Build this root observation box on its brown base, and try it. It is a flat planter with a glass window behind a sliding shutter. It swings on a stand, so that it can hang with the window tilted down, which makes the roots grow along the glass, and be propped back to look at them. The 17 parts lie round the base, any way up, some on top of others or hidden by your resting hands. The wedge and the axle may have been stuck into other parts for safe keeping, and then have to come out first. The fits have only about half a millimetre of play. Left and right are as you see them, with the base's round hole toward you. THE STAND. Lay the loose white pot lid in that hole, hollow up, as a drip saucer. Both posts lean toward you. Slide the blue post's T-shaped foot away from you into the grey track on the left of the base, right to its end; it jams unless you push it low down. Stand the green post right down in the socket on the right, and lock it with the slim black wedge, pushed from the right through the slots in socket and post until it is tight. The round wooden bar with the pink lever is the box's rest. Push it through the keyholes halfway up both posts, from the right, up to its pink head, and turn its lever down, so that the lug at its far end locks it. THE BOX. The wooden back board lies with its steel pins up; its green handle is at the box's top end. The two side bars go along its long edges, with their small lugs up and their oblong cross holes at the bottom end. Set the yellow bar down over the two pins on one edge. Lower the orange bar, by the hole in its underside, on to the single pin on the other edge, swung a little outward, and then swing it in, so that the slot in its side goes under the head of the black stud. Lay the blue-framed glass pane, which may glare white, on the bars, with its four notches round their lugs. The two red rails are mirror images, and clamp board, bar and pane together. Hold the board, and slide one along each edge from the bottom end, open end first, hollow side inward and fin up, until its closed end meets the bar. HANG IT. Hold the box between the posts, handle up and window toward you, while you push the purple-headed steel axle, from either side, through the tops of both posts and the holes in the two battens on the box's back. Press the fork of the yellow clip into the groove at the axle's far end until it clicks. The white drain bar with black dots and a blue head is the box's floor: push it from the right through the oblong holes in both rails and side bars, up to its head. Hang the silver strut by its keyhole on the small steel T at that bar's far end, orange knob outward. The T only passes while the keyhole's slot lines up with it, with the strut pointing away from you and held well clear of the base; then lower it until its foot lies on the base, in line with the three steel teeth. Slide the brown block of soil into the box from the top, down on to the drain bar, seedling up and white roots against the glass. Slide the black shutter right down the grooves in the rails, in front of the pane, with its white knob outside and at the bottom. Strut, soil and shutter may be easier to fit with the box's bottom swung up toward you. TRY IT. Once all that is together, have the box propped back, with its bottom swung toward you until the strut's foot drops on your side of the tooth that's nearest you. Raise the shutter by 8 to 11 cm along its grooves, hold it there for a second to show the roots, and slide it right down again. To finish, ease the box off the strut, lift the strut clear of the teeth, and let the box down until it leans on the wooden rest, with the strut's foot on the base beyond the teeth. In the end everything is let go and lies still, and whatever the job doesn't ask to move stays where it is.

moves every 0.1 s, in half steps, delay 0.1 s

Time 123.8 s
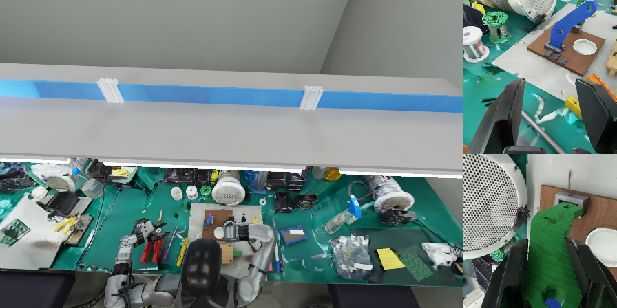C550 R503737337501576565500565424027e537680303 L428730324579536550554499416042e404706256

R499486514506502501490
R499486514506502501490
R499488516508502501490
R500490518508504501490
R500492520510504503490
R502496518508504503490
R502498518508504503490e494486499
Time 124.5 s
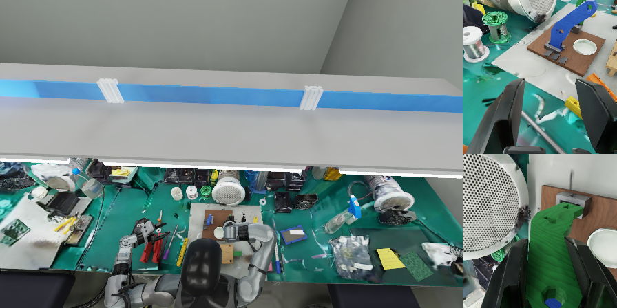C550 R503738338501576565499565424027e536681303 L428730324579536550554499416042e404706256

R502494520510504501490e492484499
R502492518508504501490
R501494512
R501492512
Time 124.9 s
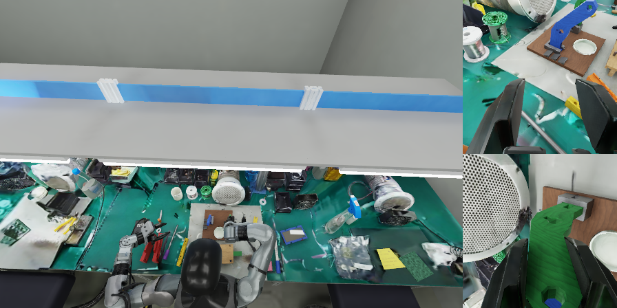C550 R504739339501574567499567426027e536680303 L428730324579536550554499416042e404706256

R501492512
R501492512
R501490512
R501492512
R501492512
R501490512
R501492512
R501492512
R501490512
R501492512
R501492512
R501492512
R501492512
R501490512
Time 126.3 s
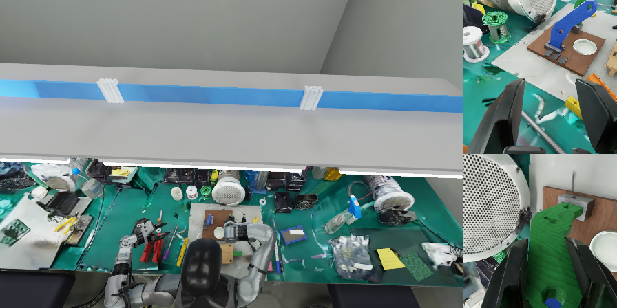C550 R504739339501574567499567426027e536680303 L428730324579536550554499416042e404706256

R501492512
R501492512
R501490512
R501492512
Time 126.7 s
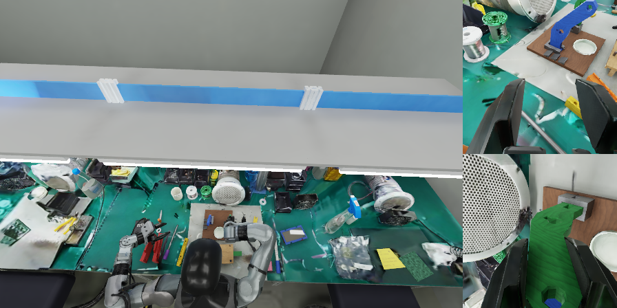C550 R504739339501574567499567426027e536680303 L428730324579536550554499416042e404706256

R501492512
R501492512
R501492512
R499490514
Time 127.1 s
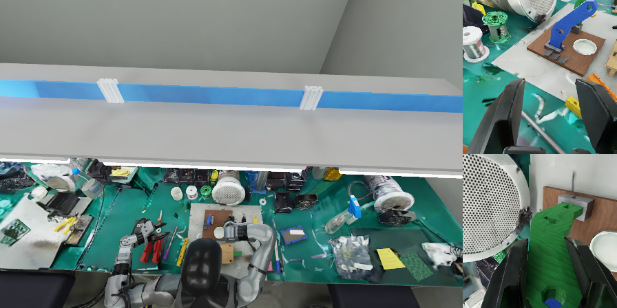C550 R504739339501574567499567426027e536680303 L428730324579536550554499416042e404706256

R499488514506502501490
R497488512
R497488512
R497490510
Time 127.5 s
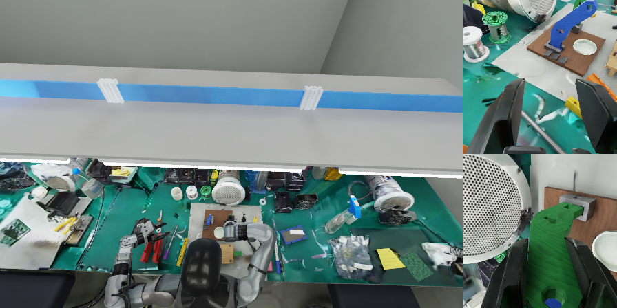C550 R504739339501574567497567426027e536680303 L428730324579536550554499416042e404706256

R497490510
R499490508
R499490508
R497490508
R497490508
R499490508
R499490508
R497490508
R497490508
R497490508
R497490508
R497490508
R497490508
R497490508
R499492506
R499494506
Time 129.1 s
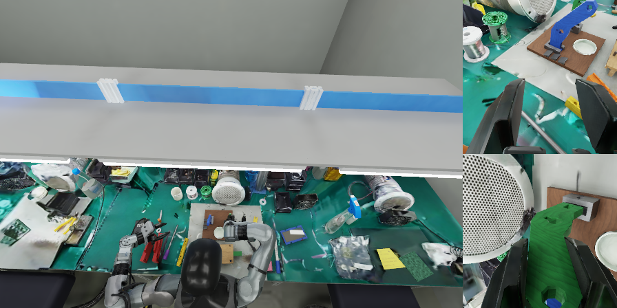C550 R504738340501573568497568427027e536679303 L428730324579536550554499416042e404706256

R498496504
R498496502
hold
hold
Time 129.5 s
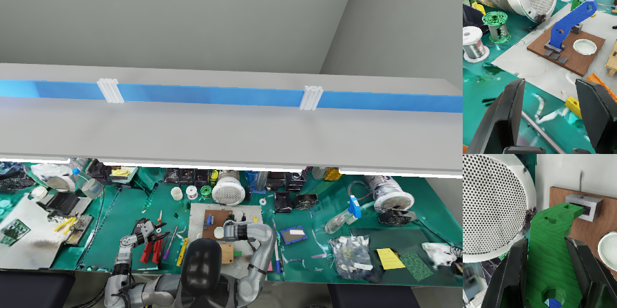C550 R504738341501573569497569427027e536679303 L428730324579536550554499416042e404706256

hold
hold
hold
hold
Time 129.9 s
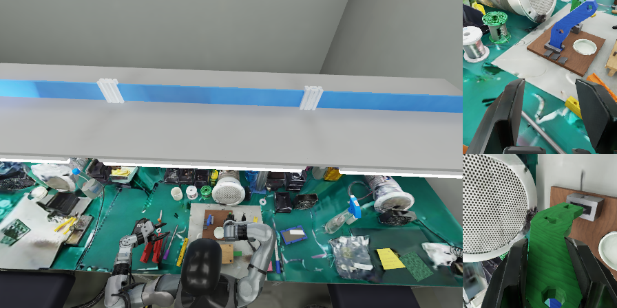C550 R503737341501572569497569428027e536679303 L428730324579536550554499416042e404706256

hold
hold
hold
hold
